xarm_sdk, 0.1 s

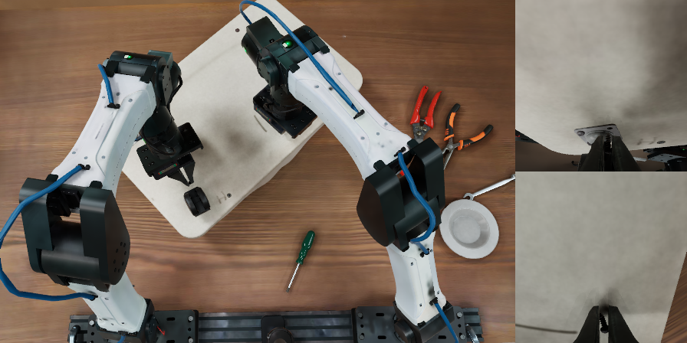R 367 -21 136, -2 3 -100, -72 -69 0, 6. L 266 156 149, -36 -22 -91, 48 -88 2, 5. Camera 33 26 909, 30 0 -95, -2 -100 -1
right.set_servo_cartesian([367.3, -20.9, 136.1, -179.8, 1.8, -46.0])
right.set_gripper_position(52)
left.set_servo_cartesian([265.7, 156.3, 148.6, 178.6, 24.7, 28.0])
left.set_gripper_position(41)

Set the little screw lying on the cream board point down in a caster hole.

right.set_servo_cartesian([370.1, -20.6, 134.6, -180.2, -0.1, -46.8])
right.set_gripper_position(5)
left.set_servo_cartesian([268.1, 154.4, 149.5, 177.8, 25.5, 28.6])
left.set_gripper_position(0)
